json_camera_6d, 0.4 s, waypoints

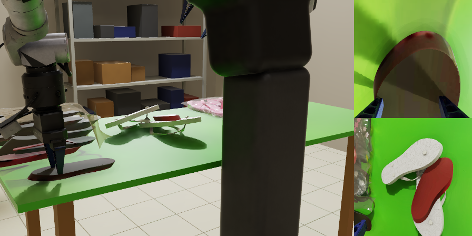R 53 -306 1316, -56 81 18, 70 34 63, 103. L -287 121 910, 1 98 22, -54 -17 82, 55. Camera 347, 0 -97 -23
{"right": {"position": [0.053, -0.306, 1.316], "rotation": [-0.446, -0.483, 0.753, 0.695, 0.343, 0.632], "gripper": 0.103}, "left": {"position": [-0.287, 0.121, 0.910], "rotation": [-0.840, 0.130, -0.527, -0.542, -0.174, 0.822], "gripper": 0.055}}

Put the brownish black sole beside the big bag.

{"right": {"position": [0.053, -0.306, 1.316], "rotation": [-0.446, -0.483, 0.753, 0.696, 0.343, 0.631], "gripper": 0.103}, "left": {"position": [-0.286, 0.124, 0.911], "rotation": [-0.842, 0.130, -0.524, -0.540, -0.178, 0.823], "gripper": 0.036}}
